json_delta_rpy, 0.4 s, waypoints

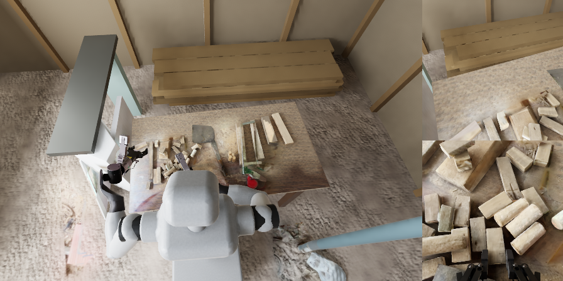R 388 99 24, 63 31 -71, 44 -90 -1, 22. L 466 327 168, 79 -23 -57, -28 -96 0, 71. Camera -127 -40 1279, 49 -3 -87, -8 -100 -1

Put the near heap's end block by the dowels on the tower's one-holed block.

{"right": {"position": {"x": 14.9, "y": 13.2, "z": 45.0}, "rotation": {"roll": -0.3, "pitch": 0.1, "yaw": 3.8}, "grip": 0.22}}
